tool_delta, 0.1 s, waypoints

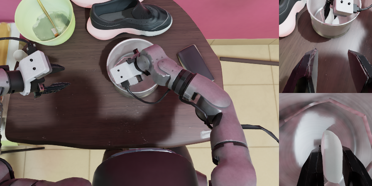R -32 706 219, -38 92 12, -43 -28 86, 21. L -194 549 151, 68 67 29, 40 -2 -92, 39. Camera 743, 0 98 19, 100 0 0

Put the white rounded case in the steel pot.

R500497499504499501539 L500500500500500501499
